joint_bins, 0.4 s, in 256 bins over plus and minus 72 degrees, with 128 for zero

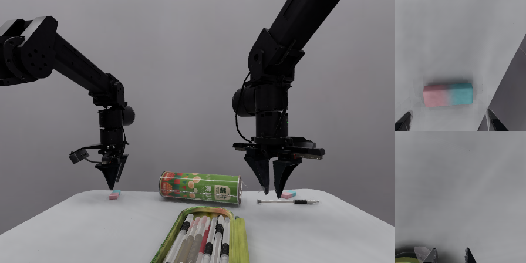R joints 25 121 86 -52 2 76, 363 -138 69, 1 -1 -100, -78 -63 0, 22. L joints -7 157 146 -72 0 -108, 535 227 42, 7 -1 -100, 98 17 6, 60. Camera -28 -8 190, 100 2 -3, 2 -100 -1

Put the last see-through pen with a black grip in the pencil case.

108 151 163 116 126 155 66 128 128 128 128 128 128 174
